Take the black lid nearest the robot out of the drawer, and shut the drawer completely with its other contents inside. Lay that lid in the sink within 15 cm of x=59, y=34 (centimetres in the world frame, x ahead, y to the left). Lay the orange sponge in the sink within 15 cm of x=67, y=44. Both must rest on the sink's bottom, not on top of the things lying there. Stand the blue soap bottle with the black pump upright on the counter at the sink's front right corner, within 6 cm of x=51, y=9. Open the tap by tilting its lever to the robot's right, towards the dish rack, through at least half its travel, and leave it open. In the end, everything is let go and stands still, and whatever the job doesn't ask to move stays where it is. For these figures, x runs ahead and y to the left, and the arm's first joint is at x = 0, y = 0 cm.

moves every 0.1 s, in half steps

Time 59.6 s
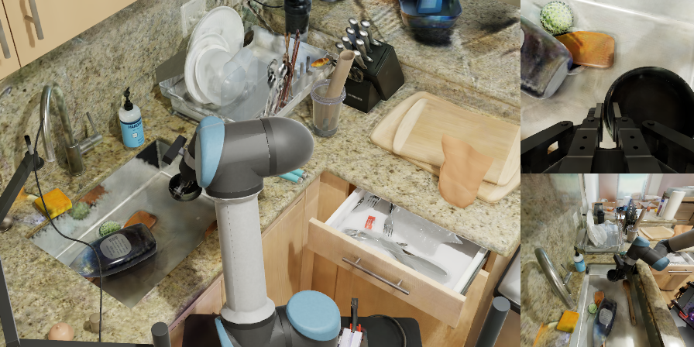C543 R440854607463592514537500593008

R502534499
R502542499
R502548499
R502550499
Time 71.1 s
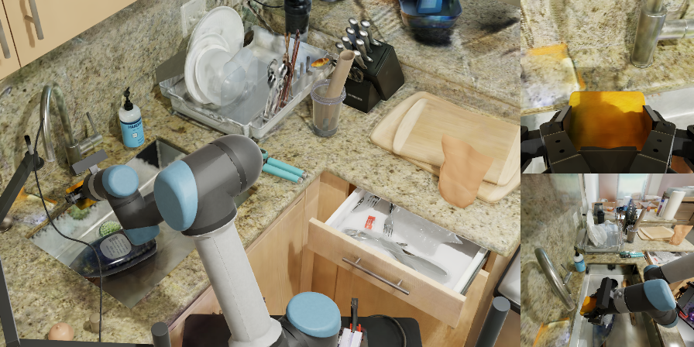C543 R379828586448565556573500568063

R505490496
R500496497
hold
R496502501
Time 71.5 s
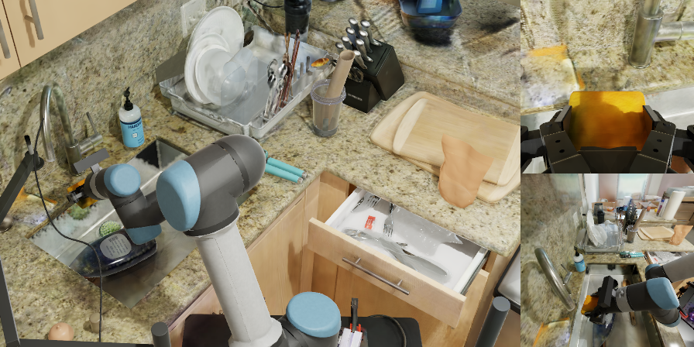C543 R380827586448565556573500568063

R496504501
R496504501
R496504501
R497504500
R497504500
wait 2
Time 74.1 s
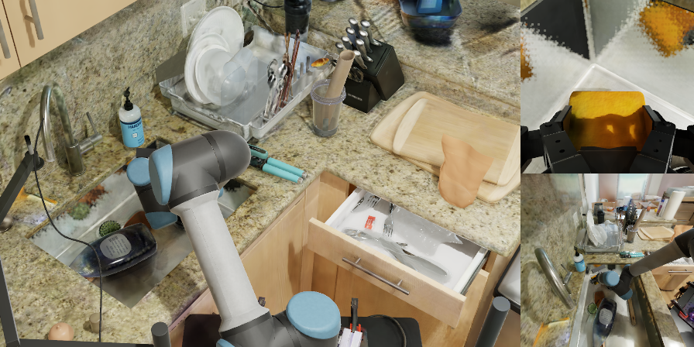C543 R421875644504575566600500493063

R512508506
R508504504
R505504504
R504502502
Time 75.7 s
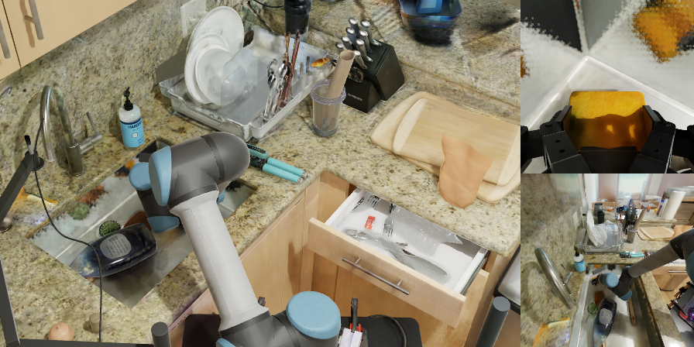C543 R423881644506575565600500492063

R497528500
R497522500
R498516501
R498510501501500502522
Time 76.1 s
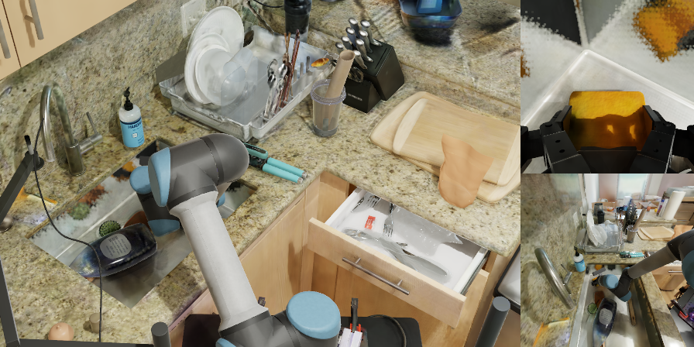C543 R422884644505576565600500492063

R498506501501500502522
R498494501501500502522
R498484501500500500522
R499458498500500500519
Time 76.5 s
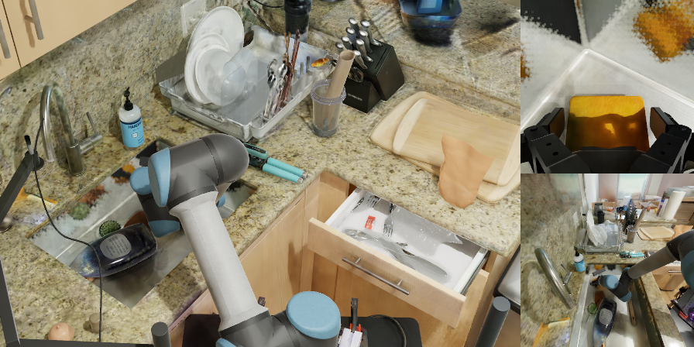C543 R422884644505575565600500492083

R499436496
R502406483
R503386470
R506370455501500502460
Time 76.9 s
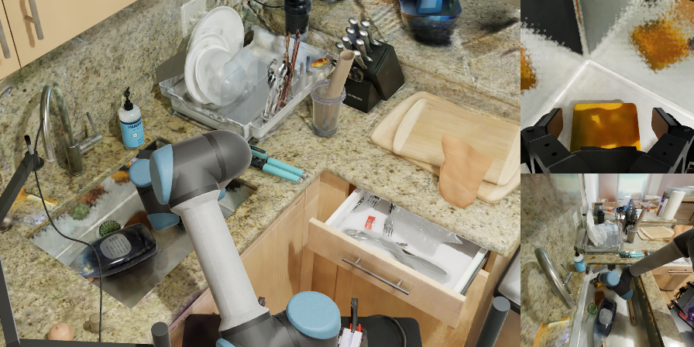C543 R423875643505576565600500492085

R505358444501500502460
R505374444501500502460
R504390449
R502422463502500499460
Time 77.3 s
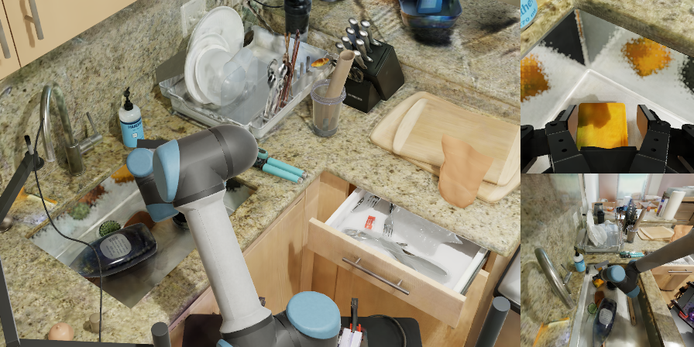C543 R424861637505576565600501492051

R499450476502500499460
R498470484502500499460
R497482490500500500460
R498488494500500500466
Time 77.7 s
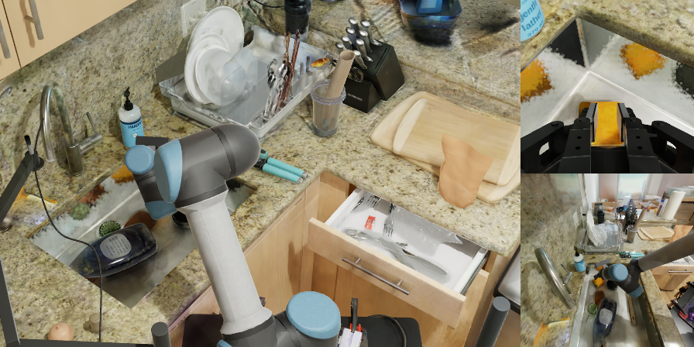C543 R424857635505575565600500492014

R496490495500500500480
R498492497501500502493
R496494498501500502495
hold
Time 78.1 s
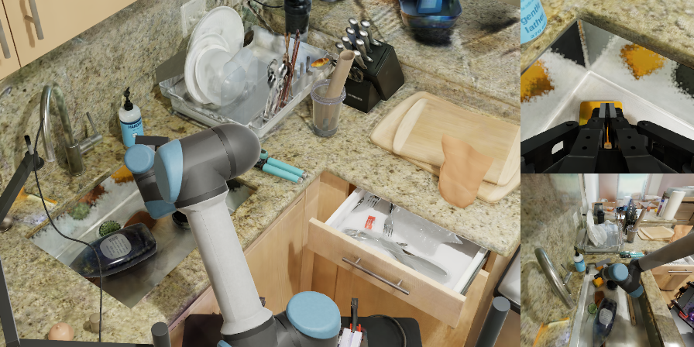C543 R424856634505575566600500491001

hold
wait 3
R492500503500494500499
R470490510500482503499
R438474517499464506499
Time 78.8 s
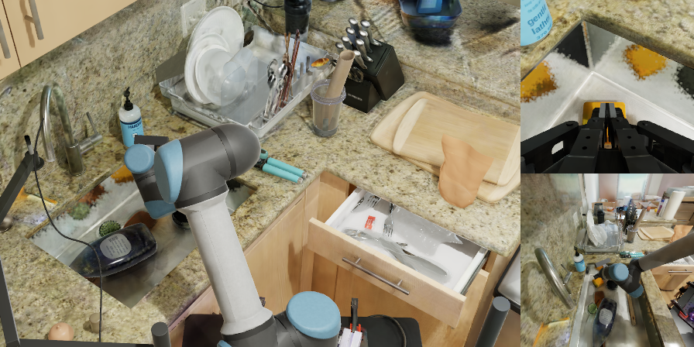C543 R422855634503575566600501494001

R398452524500442510499
R363424530505420514499
R337394529512402516499
R322366523520390517499
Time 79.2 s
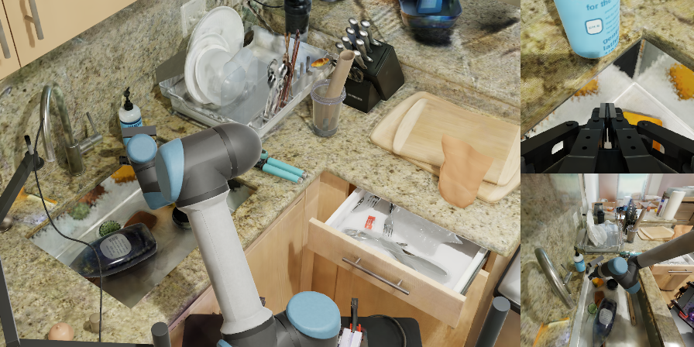C543 R410850637484575564598506518001

R322344513530386517499
R331332501538388517499
R353332490542396516499
R381348484541412514499
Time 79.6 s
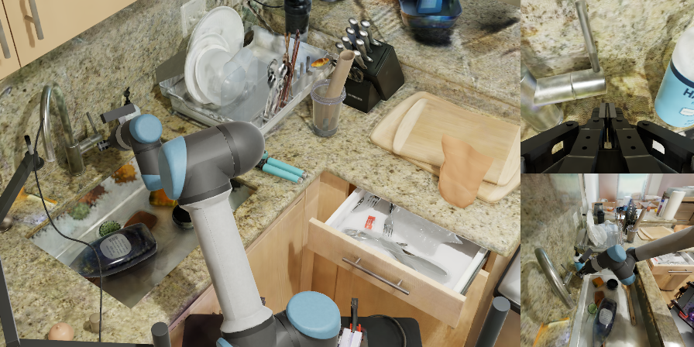C543 R386830637446564555575507566001

R415380486534432512499
R447418490524456509499
R472448496516474505499
R488470501510488503499
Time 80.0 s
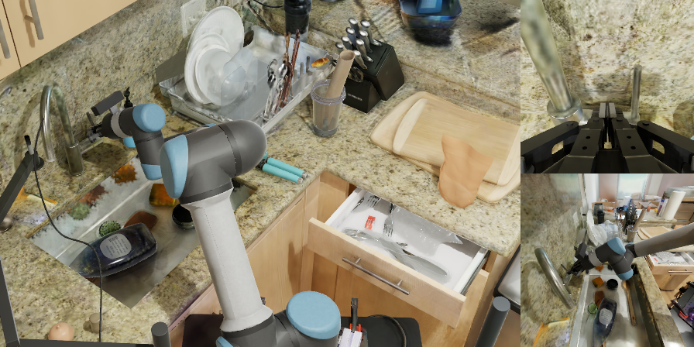C543 R377819635432555548558501581001

R498484504506494501499
R501490504
R504492505
R504494505
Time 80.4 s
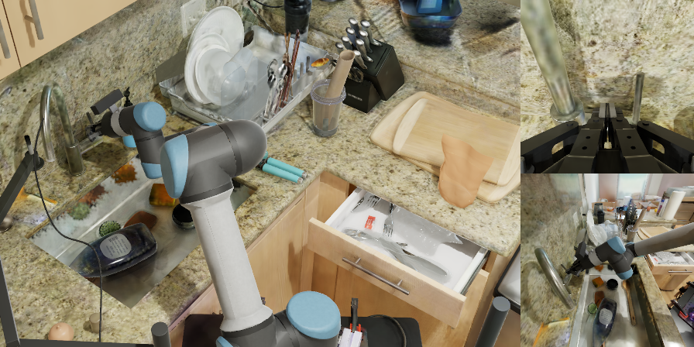C543 R377817635431554547556500583001

R504496505
hold
hold
hold
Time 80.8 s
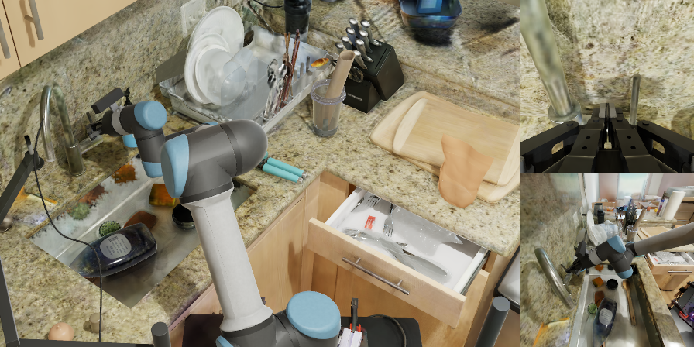C543 R378817636431554548556500583001

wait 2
R492502506
R482502513
R476504521
R468508524497502500499
R465510526
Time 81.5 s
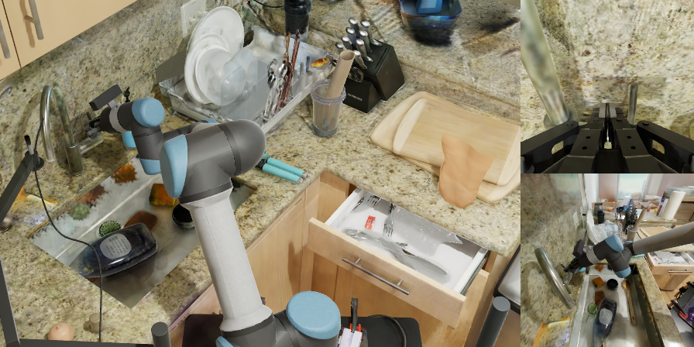C543 R376816639431554548557500582001

R463512528
R466512528
R470512530
R481512532
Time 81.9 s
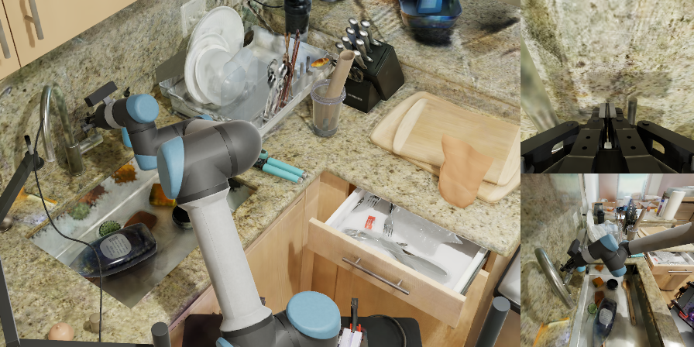C543 R372816642431554548557500582001

R492514533
R504514535
R512514536
R518514537
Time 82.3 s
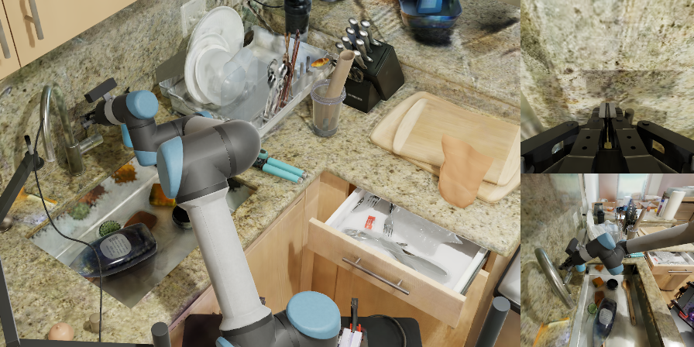C543 R372816646431554548557500582001

R519512536
R516512531
R514512525
R509512518
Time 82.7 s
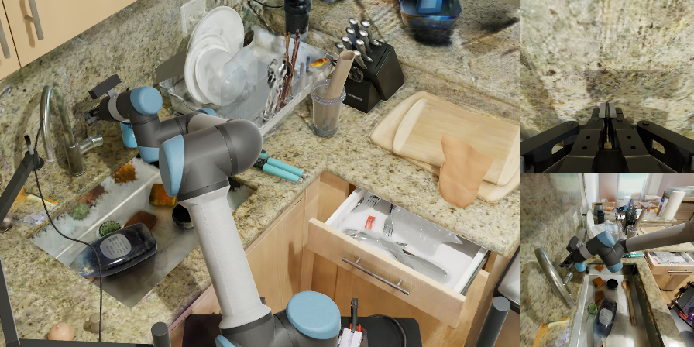C543 R374816650431554548557500582001

R506512511
R513504498
R522496486
R534480469
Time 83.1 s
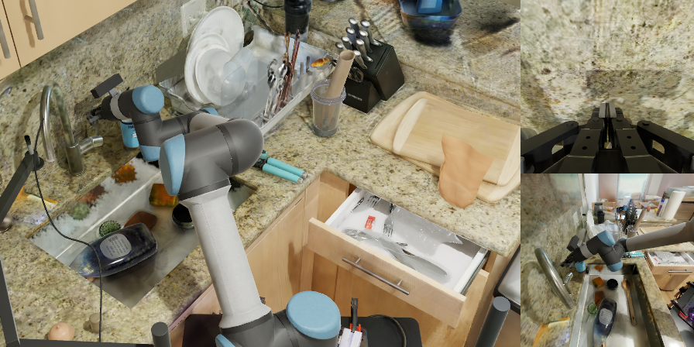C543 R375816650431554548557500582001

R548464457
R556452441
R561444432
R563440423
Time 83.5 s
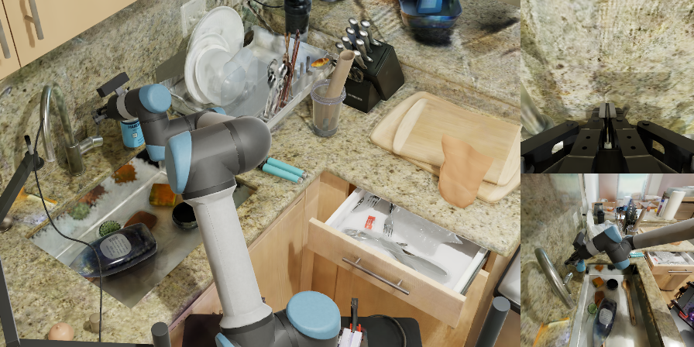C543 R381810644431555548557501582001

R562438419
R557442425500500500540
R551448432500500500540
R537464450500500500540
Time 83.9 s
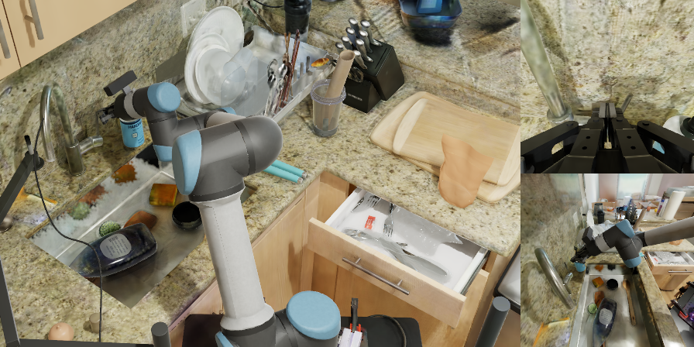C543 R388803636431554548558501582007

R525478466500500500540
R513490480500500500540
R507498490500500500540
R502502493500500500540
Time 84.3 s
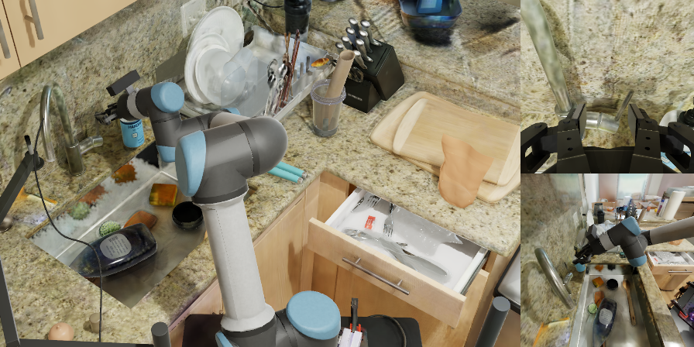C543 R391800633431554548558500582046

R502502496500498500540
R499502498500498500534
R500502500500500500520
R498502501500500500507
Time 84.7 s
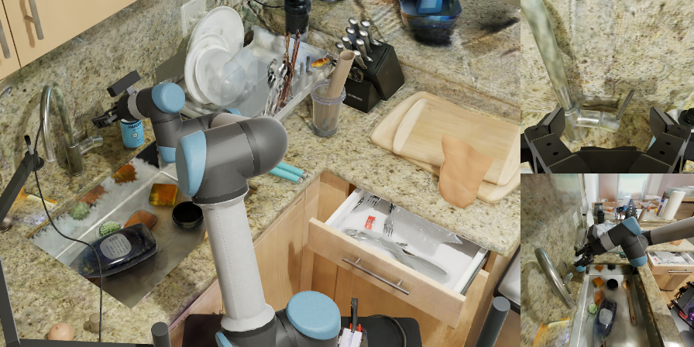C543 R391801632431554548557500582082

hold
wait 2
R508520514500508500500
R533562540499524498500
R567614573499546498500
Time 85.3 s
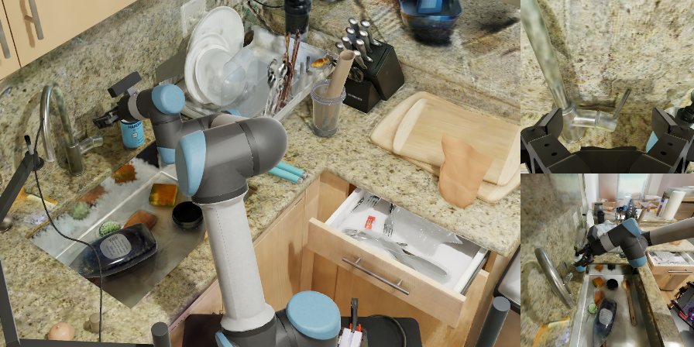C543 R392803634433554550560500580085

R602658593499566498500
R623674598500576500500
R614654579501568502500
R585612554501550502500
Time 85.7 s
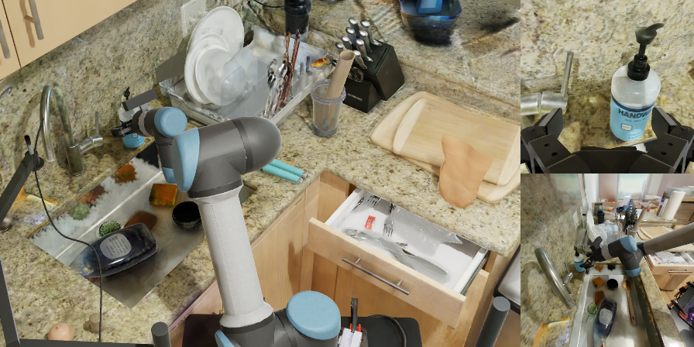C543 R404821645449554567580500560085

R556570531501530502500
R532540516500516500500
R518524507500508500500
R510514503
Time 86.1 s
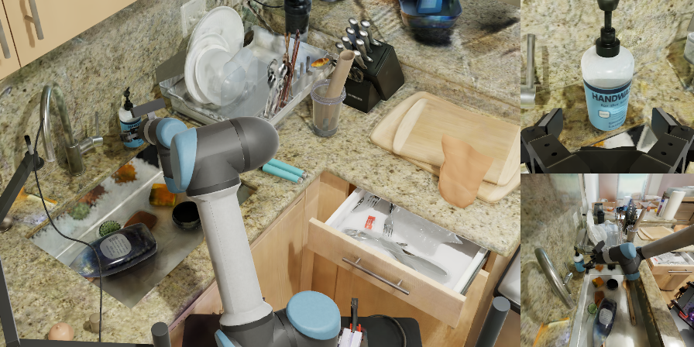C543 R409827648456554572585500552085

R506510501
R503508500
R500506500
hold
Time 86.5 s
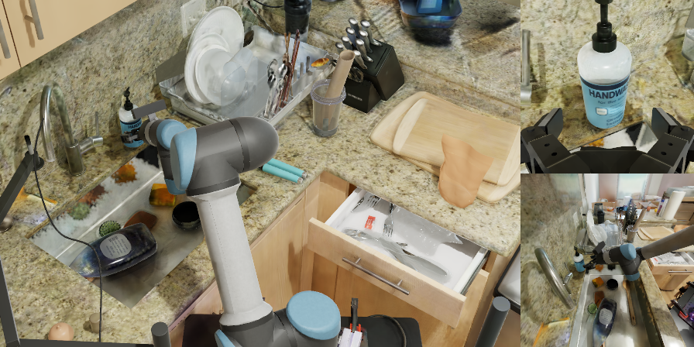C543 R410828648456554572586500552085

hold
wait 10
R494498509
R487498520
R480500527
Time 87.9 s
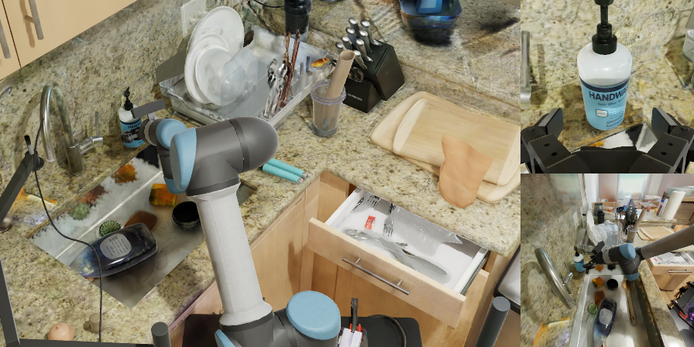C543 R409828649456554572585500552085

R477504532
R475506536
R473506538
R474508539
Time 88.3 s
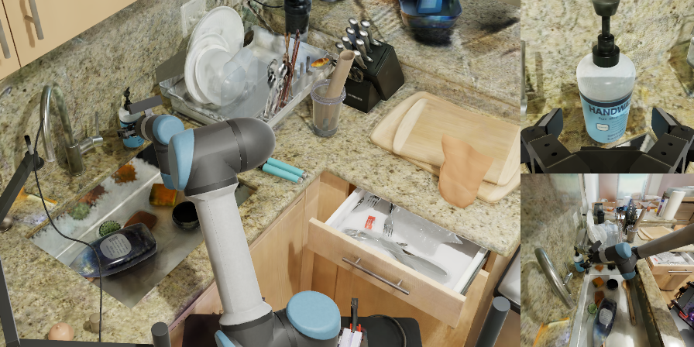C543 R406827653456554572585500552085

R473508540
R473508540
R473508540
R474510539
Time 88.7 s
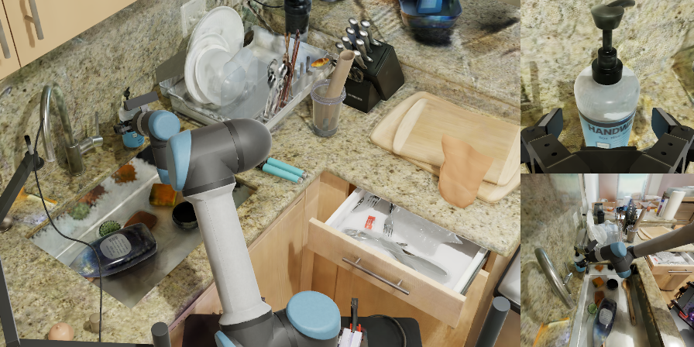C543 R403828658456554572585500552085

R474510539
R476510538
R478512534
R482510529
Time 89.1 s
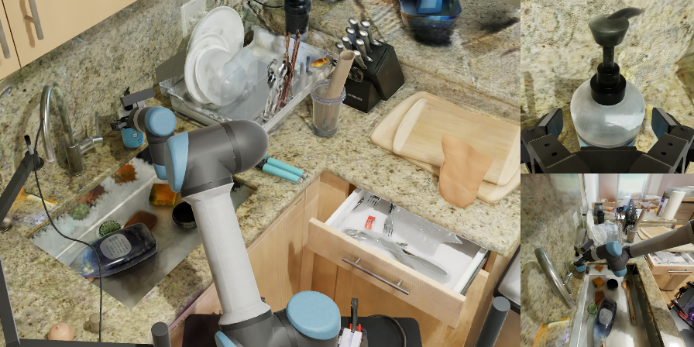C543 R400828662456554572585500552085

R487510522
R491508514
R496508508
R498506504
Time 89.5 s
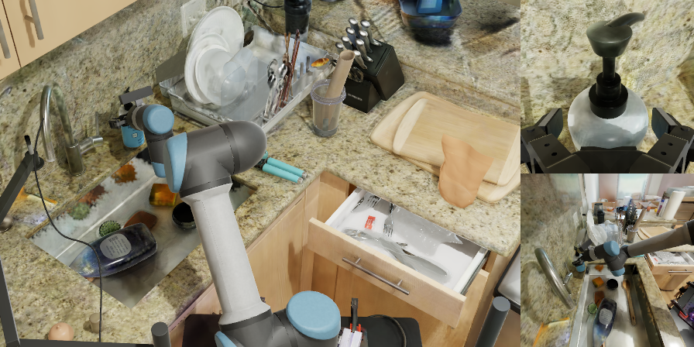C543 R399828665456554572585500552085

R498506501
R500506500499500498460
R500504500499500498460
R500502500500500500460
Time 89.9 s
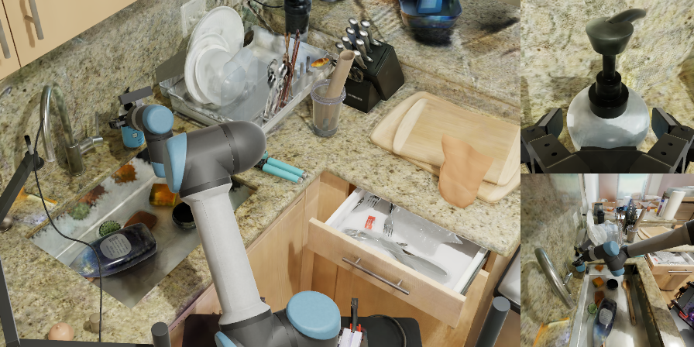C543 R399829665456554572585500552078

hold
R500492500500500500460
R500484500500500500460
R506464491500500500460
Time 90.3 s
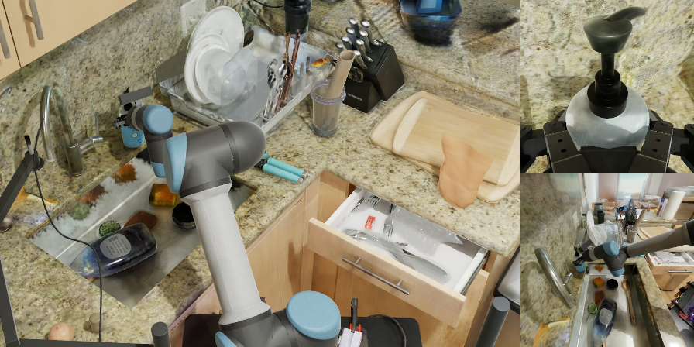C543 R399829665456554572585500552058

R511446482500500500460
R526426455
R541414432
R556406411
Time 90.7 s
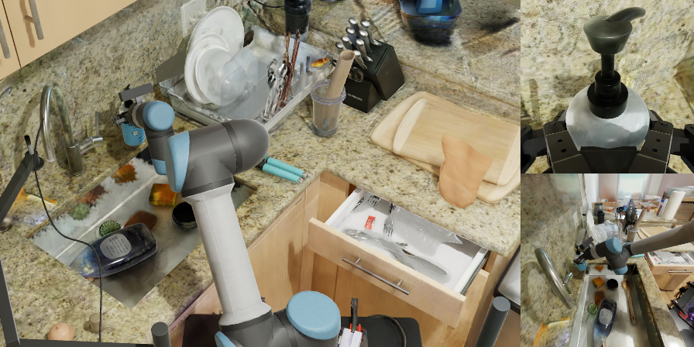C543 R401823660457555571585500552058

R566402398
R570400390
R573398388
R574398385
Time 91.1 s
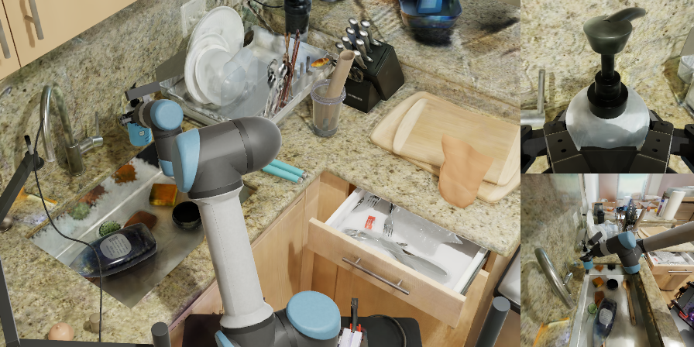C543 R408813648457555571585500552058

R575398384
R566410398
R557422413
R542442439
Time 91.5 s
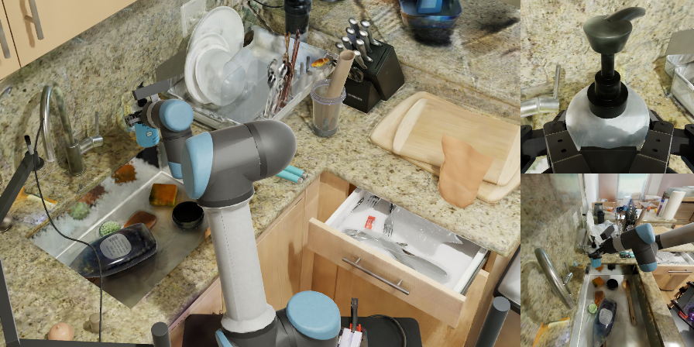C543 R416803635457555571585500552058

R528460461
R517474480
R512482489
R508486494
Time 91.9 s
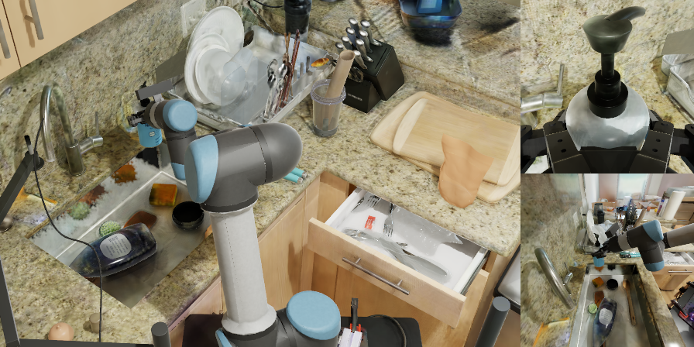C543 R418800632457555571585500552058

R506488498
R503492500
R501496502
hold
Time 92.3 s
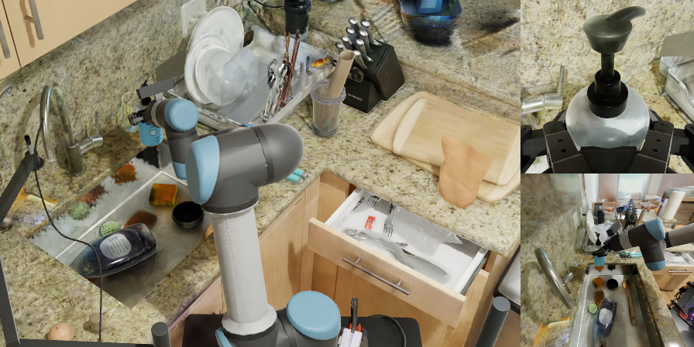C543 R419799631456554572585500552058

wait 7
R520510503500504500490
R579528506500518500490
R664554505500536500490
R758582494499558498490
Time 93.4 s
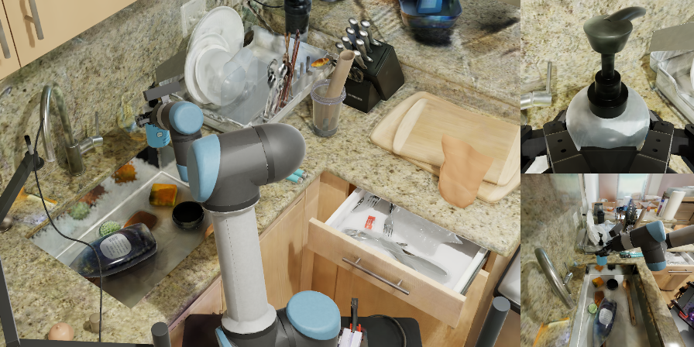C543 R427802632461554574589500547058

R728568492500552500490
R784580465500566500490
R714558465500550500490
R758568434500562500490
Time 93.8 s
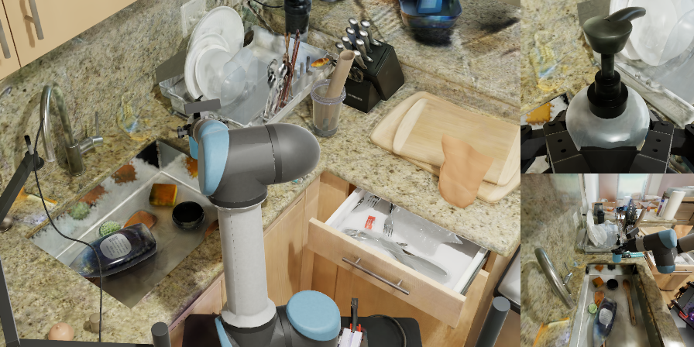C543 R457812630480555581597500524058

R697550443500548500490
R734558412500558500490
R747558386501564502490
R699546402501552502490
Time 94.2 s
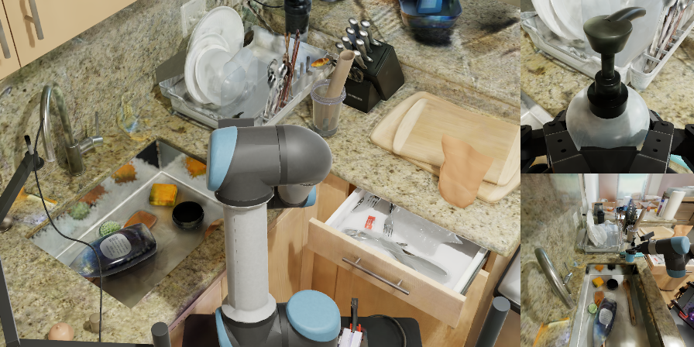C543 R484819622499555584600500501058

R687540393503552500490
R642530409502540499490
R599520431502530499490
R562510453500518500490
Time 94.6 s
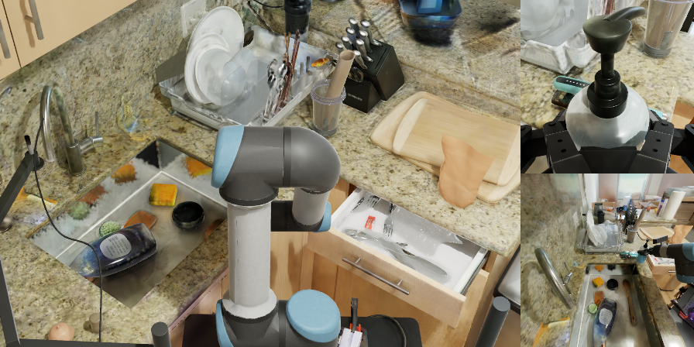C543 R503823611514554583599500483058

R534504472500510500490
R516500485
R508498491
R505498494
